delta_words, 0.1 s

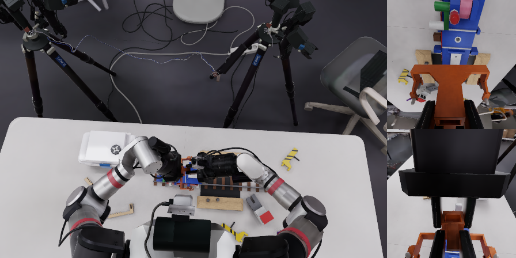R -24 1130 273, -91 42 1, 0 -1 100, 15. L -63 1139 274, 42 91 -1, 1 1 100, 32. Camera 1358, -1 93 37, 100 1 0

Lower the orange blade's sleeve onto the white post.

R right 0 open 13 L right 0 tipaway 0 close 32
